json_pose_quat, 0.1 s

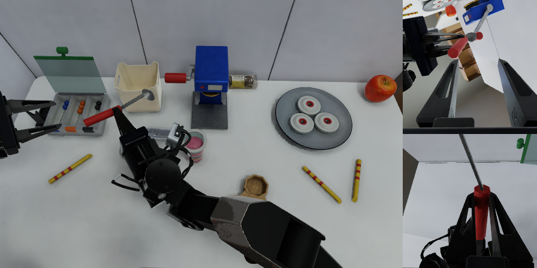R 347 181 229, 81 54 25, 14 24 -96, 14. L 321 293 255, 51 -79 -35, 85 38 37, 42. Camera 56 0 656, 50 2 -86, 3 -100 0
{"right": {"position": [0.347, 0.181, 0.229], "rotation": [0.717, -0.522, 0.322, -0.331], "gripper": 0.014}, "left": {"position": [0.321, 0.293, 0.255], "rotation": [0.545, 0.531, 0.627, -0.167], "gripper": 0.042}}

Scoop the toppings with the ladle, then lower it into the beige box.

{"right": {"position": [0.348, 0.193, 0.230], "rotation": [0.726, -0.499, 0.337, -0.332], "gripper": 0.000}, "left": {"position": [0.316, 0.289, 0.257], "rotation": [0.552, 0.518, 0.629, -0.178], "gripper": 0.040}}
